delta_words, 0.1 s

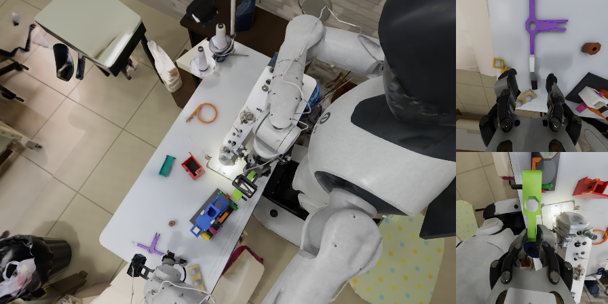R 85 744 107, -15 94 -31, -78 8 62, 17. L -244 943 -215, -23 97 6, 33 2 94, 55. Camera 1017, 0 97 24, 100 0 0

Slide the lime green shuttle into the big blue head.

R left 17 up 50 away 3 tipaway 3 cw 2 tipleft 2 close 17 L right 0 tipaway 0 open 1
